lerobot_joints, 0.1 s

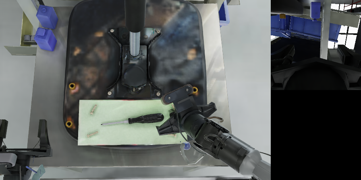R joints 49 72 -41 -20 37 37, 228 -115 76, 47 19 -86, -39 92 0, 10. L joints -1 0 4 1 4 -2, 188 290 127, 100 -2 -5, 2 100 -3, 86. Camera 27 3 919, 30 0 -95, -2 -100 0
{"right_j1.pos": 48.6, "right_j2.pos": 71.8, "right_j3.pos": -40.9, "right_j4.pos": -19.7, "right_j5.pos": 37.3, "right_j6.pos": 37.2, "right_grip.pos": 12, "left_j1.pos": -1.3, "left_j2.pos": -0.2, "left_j3.pos": 3.8, "left_j4.pos": 0.9, "left_j5.pos": 4.4, "left_j6.pos": -2.5, "left_grip.pos": 100}

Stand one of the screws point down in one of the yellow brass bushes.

{"right_j1.pos": 48.6, "right_j2.pos": 72.1, "right_j3.pos": -40.9, "right_j4.pos": -19.5, "right_j5.pos": 37.6, "right_j6.pos": 36.9, "right_grip.pos": 1, "left_j1.pos": -1.3, "left_j2.pos": -0.2, "left_j3.pos": 3.8, "left_j4.pos": 0.9, "left_j5.pos": 4.4, "left_j6.pos": -2.5, "left_grip.pos": 100}
